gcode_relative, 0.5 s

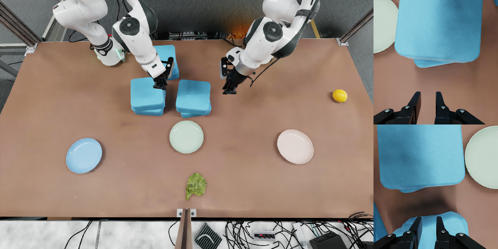R 350 -108 213, 3 18 -98, 98 -18 0, 24. L 379 211 213, -1 -23 -97, -100 4 0, 24. Camera 823 19 936, -33 -1 -94, 0 100 -1

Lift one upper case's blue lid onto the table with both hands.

T1 G91 G1 X-4.1 Y9.4 Z-6.0 A0.1 B0.1 C1.6 S23.8
T2 G91 G1 X-1.4 Y-7.7 Z-6.7 A-0.3 B-0.3 C-1.9 S23.7
